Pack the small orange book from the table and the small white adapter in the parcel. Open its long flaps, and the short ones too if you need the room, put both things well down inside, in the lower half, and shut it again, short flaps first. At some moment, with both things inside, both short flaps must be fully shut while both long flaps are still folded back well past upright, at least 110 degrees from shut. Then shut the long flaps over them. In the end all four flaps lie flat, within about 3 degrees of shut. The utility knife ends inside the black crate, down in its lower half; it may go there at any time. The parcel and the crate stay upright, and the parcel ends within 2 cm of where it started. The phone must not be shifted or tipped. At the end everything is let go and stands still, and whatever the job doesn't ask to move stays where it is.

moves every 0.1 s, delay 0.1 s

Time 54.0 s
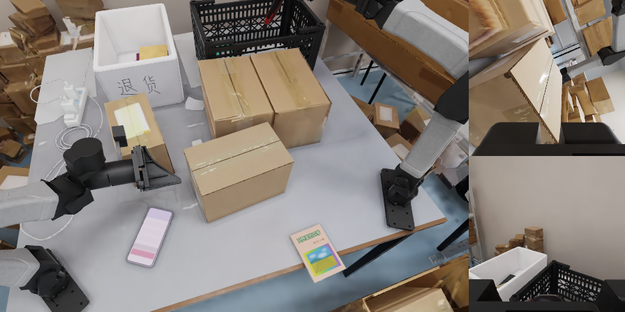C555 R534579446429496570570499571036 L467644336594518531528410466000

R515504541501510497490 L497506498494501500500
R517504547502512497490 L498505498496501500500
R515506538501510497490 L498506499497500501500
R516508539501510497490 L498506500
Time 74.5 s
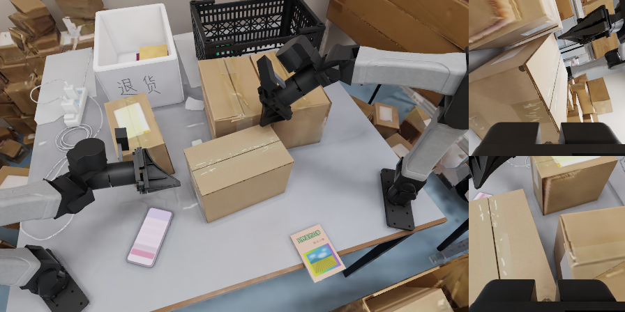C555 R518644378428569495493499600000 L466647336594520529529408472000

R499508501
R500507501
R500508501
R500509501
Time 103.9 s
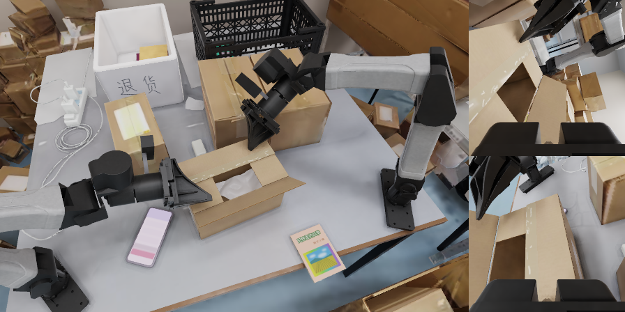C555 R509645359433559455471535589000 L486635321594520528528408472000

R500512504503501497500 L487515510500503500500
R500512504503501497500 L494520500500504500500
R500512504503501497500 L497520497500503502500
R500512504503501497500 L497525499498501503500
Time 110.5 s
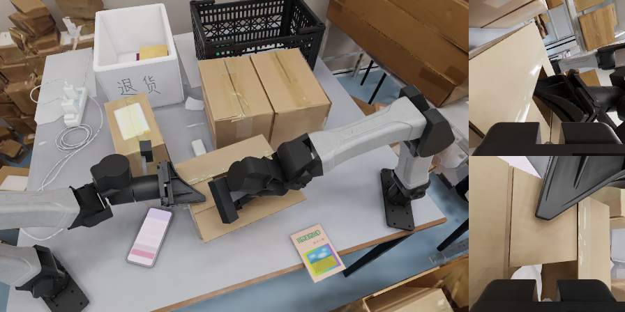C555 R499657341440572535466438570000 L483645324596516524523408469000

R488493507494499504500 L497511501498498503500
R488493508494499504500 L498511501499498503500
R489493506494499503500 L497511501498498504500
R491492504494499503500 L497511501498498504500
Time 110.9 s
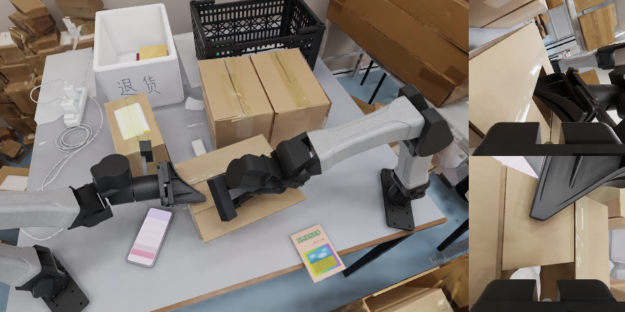C555 R498658342440572535467438571000 L483645324596516524523408469000

R491492504494499503500 L497511501498498503500
R491492504494499503500 L498511501499498503500
R491492504494499503500 L497511501498498504500
R491491503495499503500 L497511501498498504500
R492490499496499504500 L497511501498498503500
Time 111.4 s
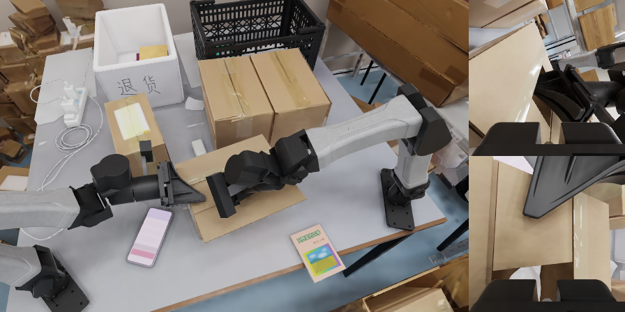C555 R497659344440573533467440572000 L483645324596516524523408469000

R494488496498499504500 L498511501499498503500
R495488494498499504500 L497511501498498504500
R495487494499499504500 L497511501498498504500
R496489495499499504500 L497511501498498503500
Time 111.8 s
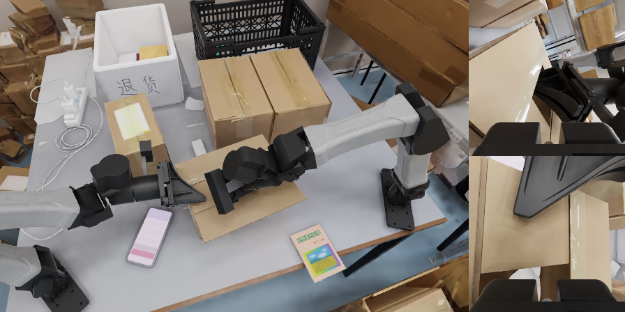C555 R497659345440574532466441574000 L483645324596516524523408469000

R498491497 L498511501499498503500
R499492498 L497511501498498504500
R500493499 L497511501498498504500
R500493500 L498510501499498503500
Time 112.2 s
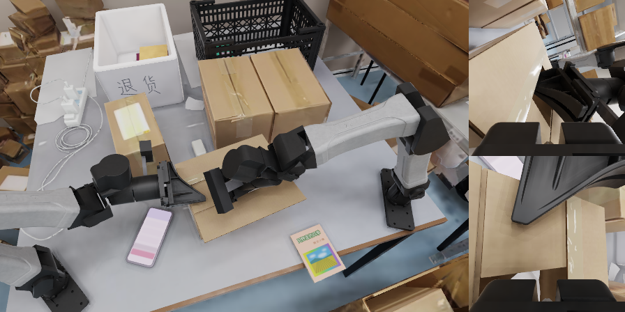C555 R496658344439573531467441574000 L483645324596516524523408469000

R500493500 L498509501499498503500
R500493500 L498510501499498503500
R500494500 L498510501499498503500
R500494500 L498511501499498503500
R501494500 L498511501498498503500
R501495500 L497511501498498503500
R501497500 L497511501498498503500
L498511501498498503500
R501502500 L498511501498498503500
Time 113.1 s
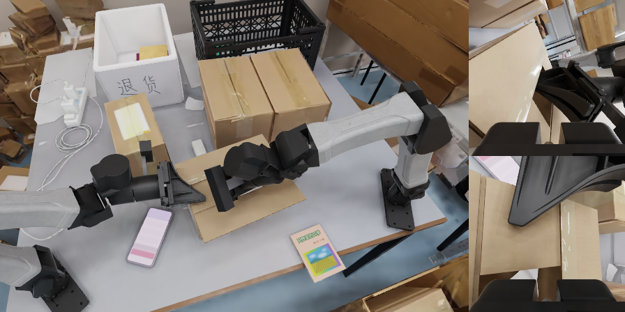C555 R495656344438572530468441574000 L483645324596516524523408469000

R501502501 L497511501498498503500
R501502501 L497511501498498503500
R501502501 L498511501498498503500
R501502501 L498511501498499503500
R501502501 L497511501498498503500
R500502501 L497511501499498503500
R500502500 L498511501499499503500
R500502500 L497511501498498503500
R501496501 L498511501498498503500
R502489501 L498511501499499503500
R501482503 L497511501499498503500
R497475505 L497511501499498503500
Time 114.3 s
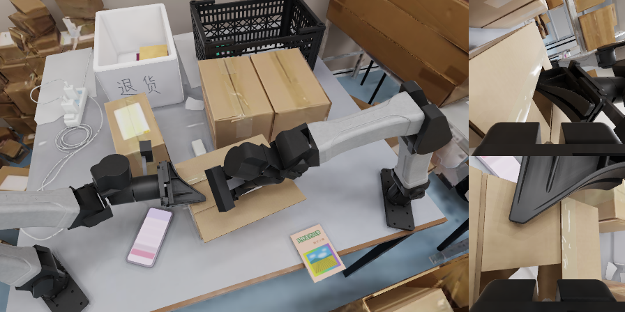C555 R496655344439573531467441574000 L483645324596516524523408469000

R495471508 L498511501498498504500
R494472510 L498511501498499504500
R493473516 L498510501499499503500
R491475521 L498509501499498503500
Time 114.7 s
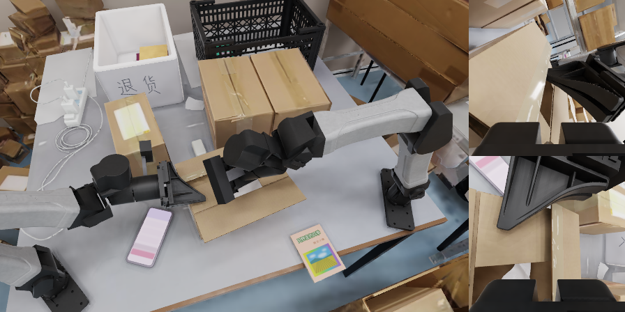C555 R495646345437572531468440573000 L483645324596516524523408469000

R489479525 L498510501499499503500
R487486526 L498510501499498503500
R487498525500498496500 L498511501499499503500
R487506525500498495500 L498511501498498503500
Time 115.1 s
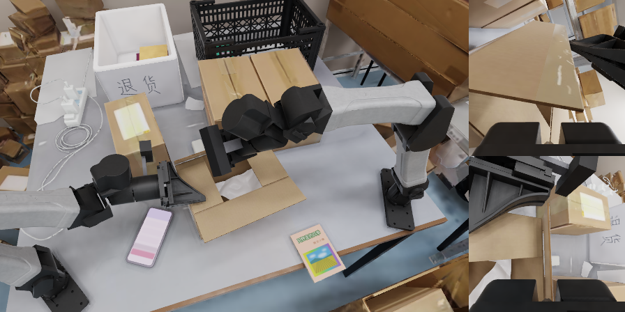C555 R493633353435569532472439574000 L483645324596516524523408469000

R487514525500498495500 L498511501498498503500
R486518524499498495500 L498511501498499504500
R487521522499498495500 L498511501499499504500
R490521515499498495500 L498510501499499503500
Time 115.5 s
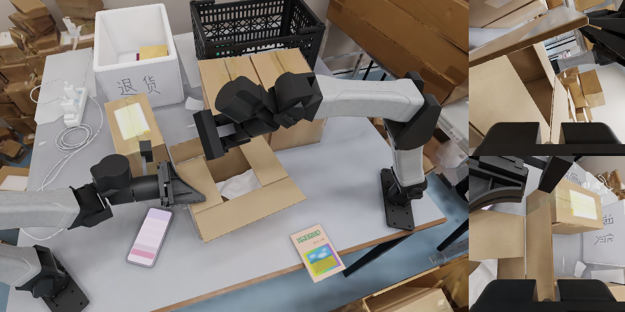C555 R490632360435569533472438573000 L483645324596516524523408469000

R491522511499497495500 L498509501499499503500
R491521510498497496500 L498510501499499503500
R490522510498498497500 L498510501499499503500
R490522511498499497500 L498511501499498503500
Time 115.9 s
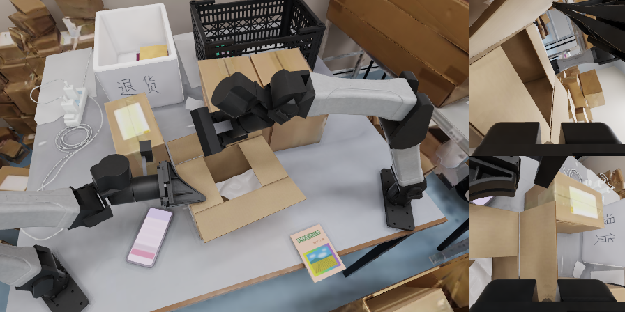C555 R489633364436570532470438573000 L483645324596516524523408469000

R492524510499499496500 L498511501499499503500
R492525509499499495500 L497511501498499504500
R492526510498499495500 L498511501498499504500
R493525508498499496500 L498510501499499503500
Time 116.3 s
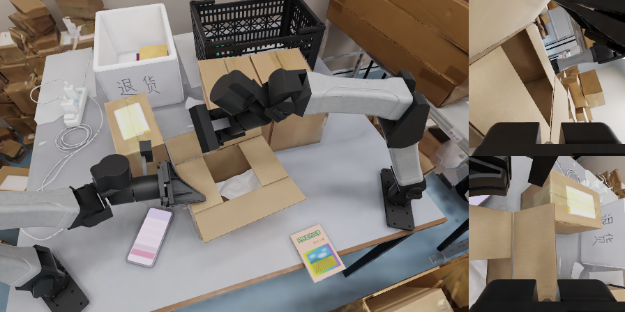C555 R488634366436569533471438573000 L483645324596516524523408469000

R494521506498499496500 L498509501499499503500
R495519504498498496500 L498510501499499503500
R496520503498498496500 L498510501499499503500
R496520503498499496500 L498511501499499503500
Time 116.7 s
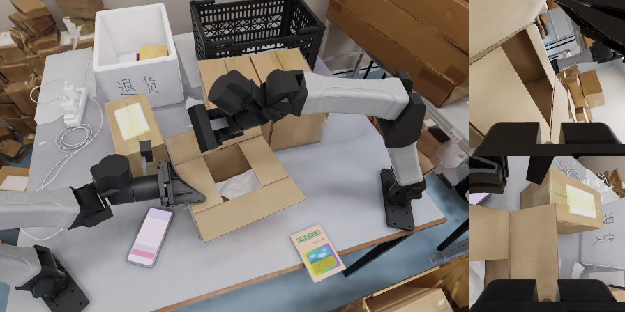C555 R487635367435569533471438573000 L483645324596516524523408469000

R497520503498499496500 L498511501499499503500
R497519503499499496500 L498511501499499504500
R498514501499499497500 L498511501498498504500
R499508500 L498511501499499503500
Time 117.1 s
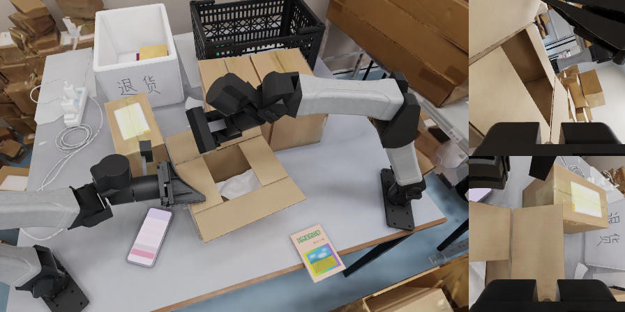C555 R486638368437571531469440573000 L483645324596516524523408469000

R500504499 L498509501499499503500
R501502500 L498511501498499503500
L498511501499499503500
L498511501499498503500
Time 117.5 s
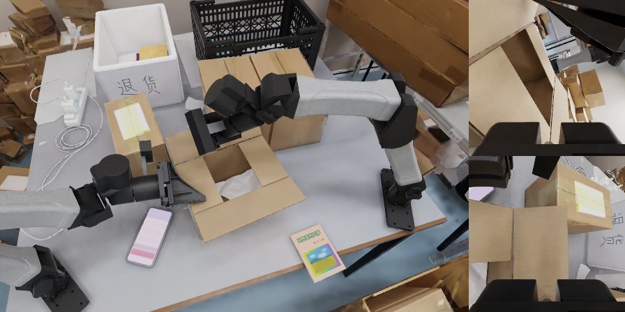C555 R486639368437572530468440574000 L483645324596516524523408469000

L498511501498499504500
L498511501498499504500
L498510501499498503500
L498509501499499503500
L498510501499499503500
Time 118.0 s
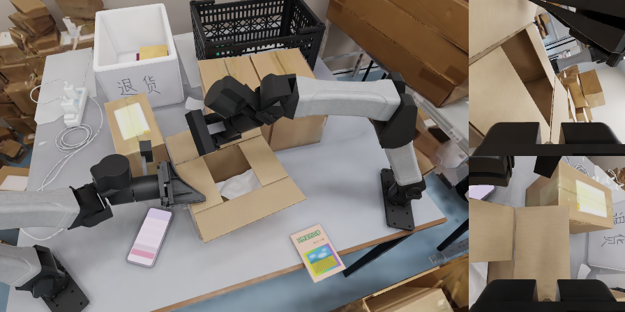C555 R486640368438572530467441574000 L483645324596516524523408469000

L498510501499499503500
L498511501499499503500
R505491488 L498503501499499503500
R511484476 L497495501498499503500
R513480472 L498489501499499503500
R508478474502494503500 L499479502
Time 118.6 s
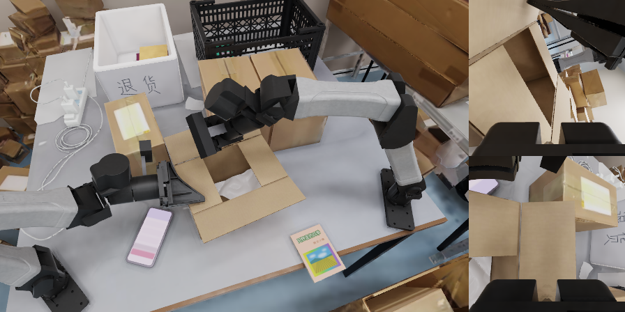C555 R488641366440574530465442573000 L482645324595519524525408471000

R505476481504487505500 L501469502
R505476486505481505500 L502459502503499497500
R505478487506476503500 L503450503505499495500
R503480485506475503500 L496438500507499492500
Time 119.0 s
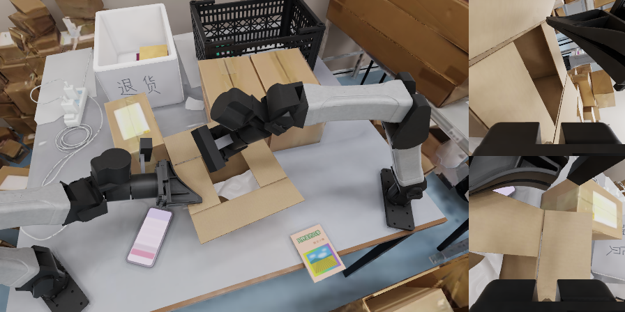C555 R489641359436573524455439565000 L480646324593530523535409478000

R502482486506475502500 L489427496509500490500
R502483489505482502500 L493427498510500487500
R502482492503486503500 L497429499511501486500
R502481492503486504500 L499438514512497491514
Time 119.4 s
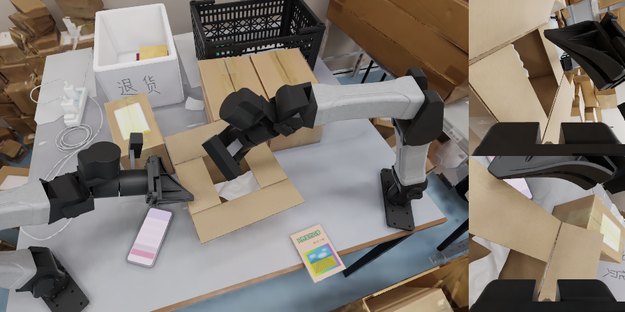C555 R489641357433573515443437553000 L476639323592531525536409478000

R503481491504483504500 L497441528513493496510
R503480490504483503500 L499438534516492495508
R502481489504481503500 L500440539516490498507
R502481489505479504500 L498448541514488502517
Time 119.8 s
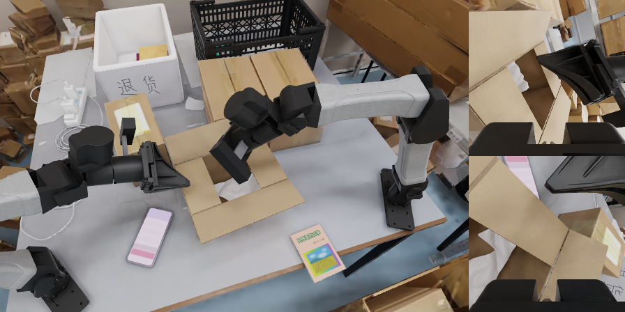C555 R489641355432573508436436542000 L474633330589534531542412477011

R503482490504482504500 L499453536513490501500
R503482489505480504500 L499450539513490502514
R502481488505478504500 L499450542510489505516
R502481489504482504500 L501451536510491502507
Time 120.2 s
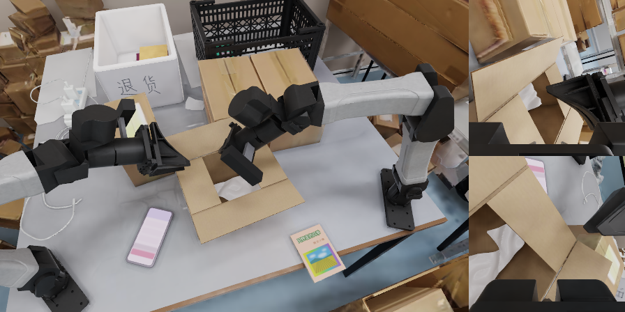C555 R490642353432573497428435525000 L472631342578547542558421482041

R502481490504482504500 L501448539510492501510
R503482489504482504500 L499450540508492503514
R504482489504482503500 L500450543507492503505
R504483489504481503500 L501453545507493503500
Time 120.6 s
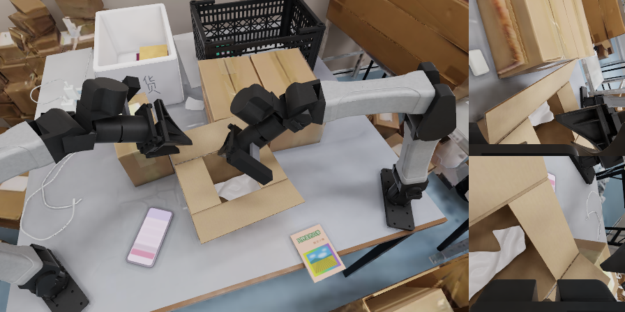C555 R490642351433573489426434512000 L471628352568556547568427488051

R504483488504481503500 L500458546505494503500
R503481488504481504500 L500463547505494503500
R503485489504482504500 L501472545504495503500
R502487489504484504500 L502480542503495504500
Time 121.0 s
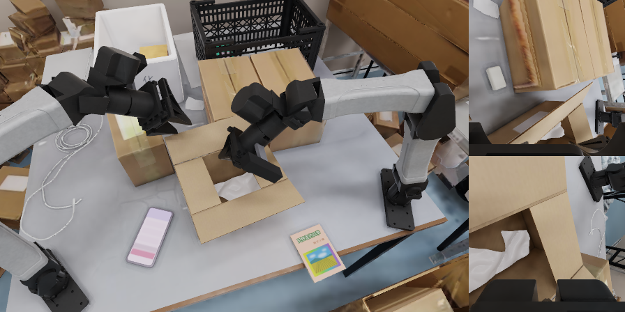C555 R490642349436575480424435497000 L469627366557567547577436498050

R502491490503486504500 L503485540503496504500
R501501491502489503500 L503491538502496503500
R499509492501492502500 L503495536502496503500
R497511493501495503500 L504498534502495503500
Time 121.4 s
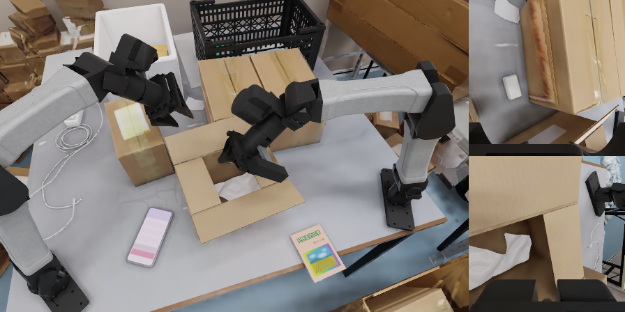C555 R490645347438575475426434486000 L468635377546578543584446508050

R496515494500497502500 L505501531503496503500
R497521494 L505504529503496503500
R496524493 L505505528502496503500
R497519493 L505504525503496503500
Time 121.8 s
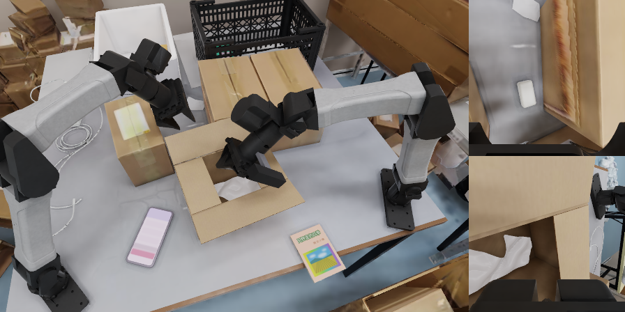C555 R488650347436573474429432484000 L467646384535586537589457516050

R499513493 L506502523504496502500
R500505493 L507490518506497499500
R499501493 L508486518507497498500
R499500493 L509485517507497498500
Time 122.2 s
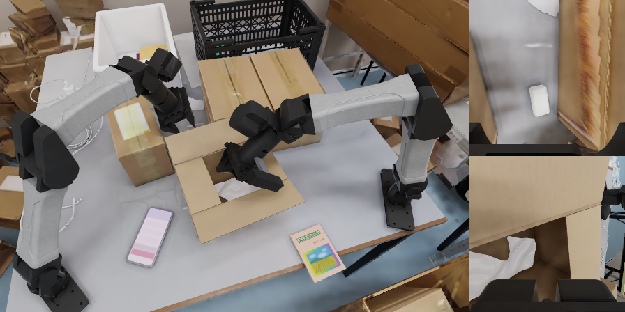C555 R488654347437573474428433484000 L465657387527591532592466520050

R499501494 L509487518506497498500
R499500496 L509486516506498497500
R496501494 L510481514507498495500
R492501493 L510474513508498494500
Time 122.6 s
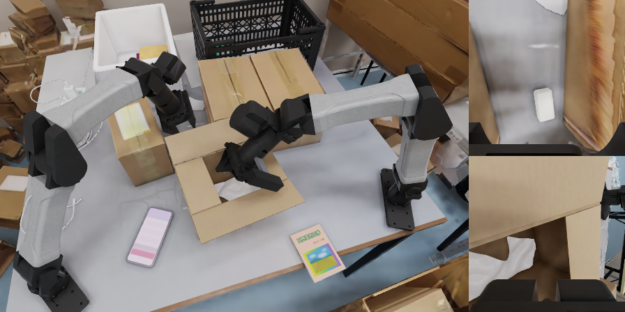C555 R488654347437573474428433484000 L465661388523593530593470522050

R490500493 L510471513509498494500
R487494494 L510471513509498494500
R486487496500500503500 L510471513509498494500
R485484496500501504500 L509475511508499494500
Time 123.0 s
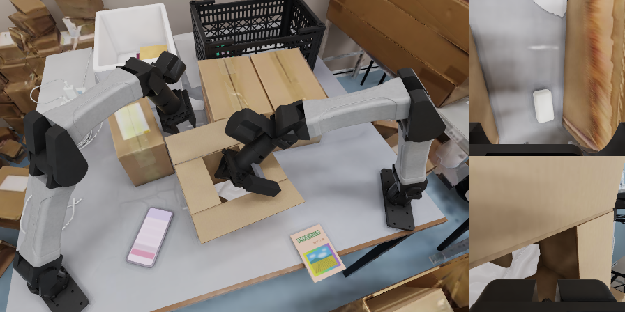C555 R487658345440575472426435483000 L466660389523592532593469522050

R488486497500501503500 L507482507505499496500
R491489498 L504487502503500498500
R493490500 L503490501
R495489501 L501497498
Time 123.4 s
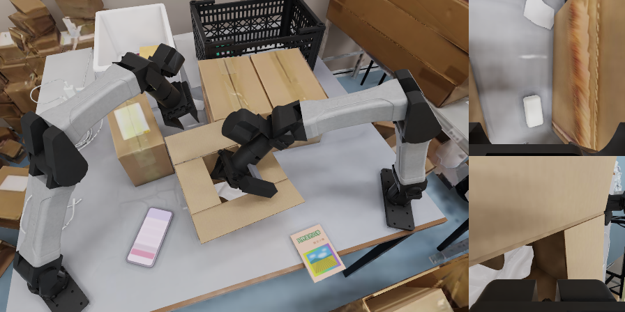C555 R484657343439574472428433482000 L467655392526589537591464521050

R495488501 L501498498
R496490501 L500498498
R498494501 L500498498
L500498498
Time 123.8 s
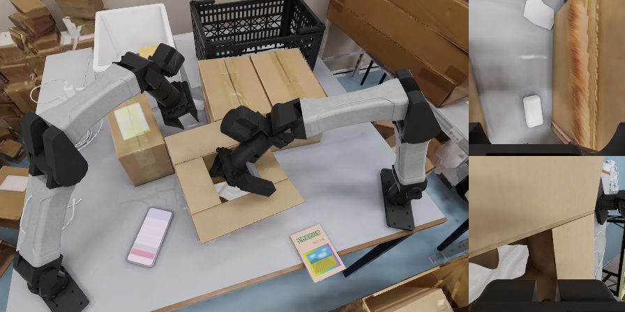C555 R483654343438573472429432483000 L467655392526589537591464521050

L500498499
L500498499
L500498499
L500498500
L500498500
L500498500
L500498500
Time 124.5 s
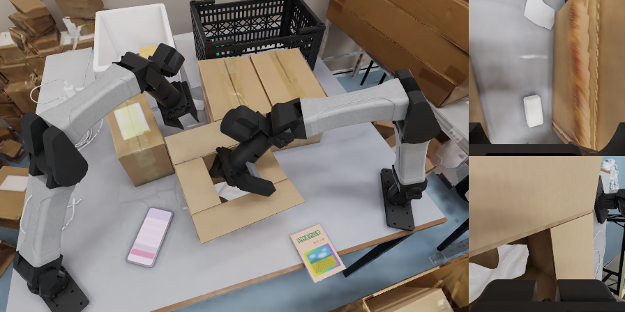C555 R483654343437573472428432483000 L467655392526589537591464521050

L500498500
R496498498 L503510503
R492497497 L507523507499500500500
R492489497 L508536509498499501500
R495485498500502500500 L506551507494500503500
R494476497499502504500 L504564504491500505500
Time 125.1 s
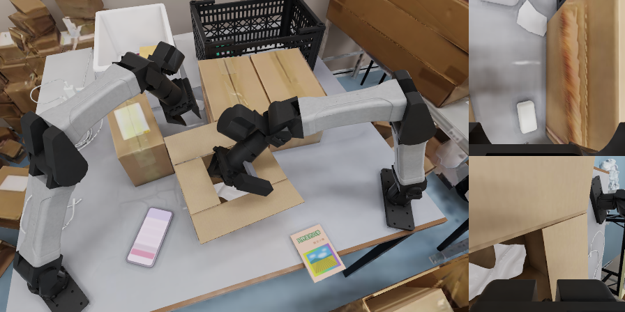C555 R482652343438574473428433483000 L469654395529586541590461520050

R491470496497501507500 L503574501488500507500
R487467494496501508500 L501573499488500507500
R483464493496500510500 L500568498489500507500
R477467489496500510500 L500561497490500506500
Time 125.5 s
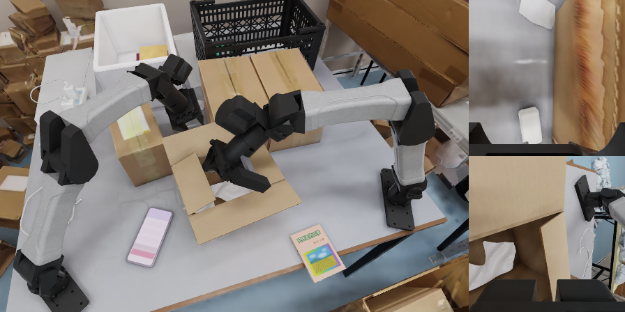C555 R479643342433569473432428485000 L470667397526590536591465522050

R474477486495499509500 L499558496491500506500
R470487484495499508500 L499554495491500505500
R469492484495499507500 L498552494492500505500
R468499483496499505500 L497548493492500505500
